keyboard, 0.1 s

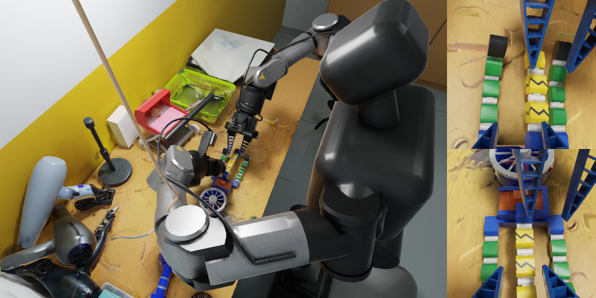R 40 784 557, -28 73 -62, -92 -1 40, 31. L -13 790 506, 45 72 52, 89 -29 -36, 34. Camera 866, 0 81 59, 100 0 0

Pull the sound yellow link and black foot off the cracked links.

R> d2 f1 w5 k1 L> d1 w2 i1
